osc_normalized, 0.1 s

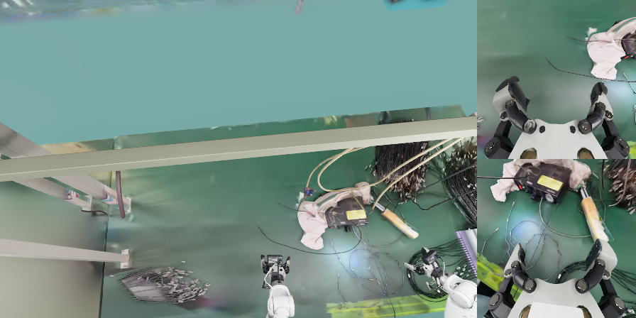R 346 -447 191, 73 32 -60, 38 -92 -3, 120. L 454 239 223, 80 -14 -58, -16 -99 3, 120. Camera 427 423 1628, 37 -6 -93, -17 -99 0

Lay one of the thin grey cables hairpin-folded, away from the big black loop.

[-0.019, 0.001, -0.015, -0.013, 0.025, -0.052, -0.92, 0.000, 0.000, 0.000, 0.000, 0.000, 0.000, -1.00]
